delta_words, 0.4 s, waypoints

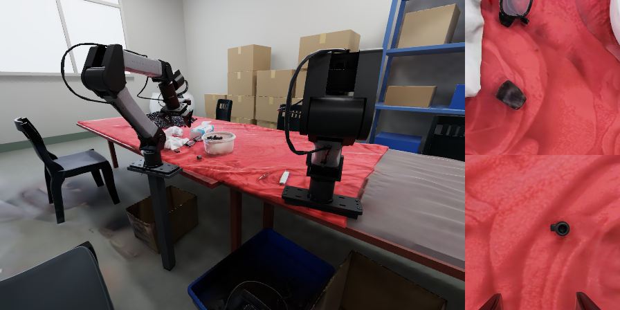R 294 201 607, 16 93 33, 90 1 -44, 37. L -244 178 925, 12 92 38, 94 1 -33, 96. Camera 331, 0 34 94, 100 1 0

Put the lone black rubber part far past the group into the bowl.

R right 1 down 1 near 1 tipaway 0 close 1 L right 1 up 3 near 4 tipaway 0 open 1
